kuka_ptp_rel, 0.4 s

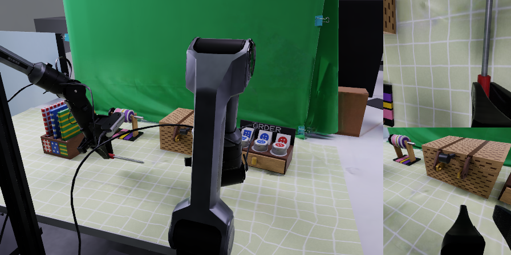R joints 1 103 -18 -30 -61 6, 352 -201 83, 83 44 -35, 47 -88 0, 39. L joints -31 99 -56 -6 33 66, 307 97 61, 25 -23 -94, -97 1 -26, 13. Camera -370 -413 490, 87 31 -39, 34 -94 0

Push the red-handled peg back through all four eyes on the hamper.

R: PTP_REL {A1 0.02, A2 -0.09, A3 -0.01, A4 0.01, A5 0.04, A6 -0.08}
R: GRIP(39.7)
L: PTP_REL {A1 3.26, A2 4.81, A3 -5.74, A4 0.78, A5 -6.10, A6 5.04}
L: GRIP(0.0)
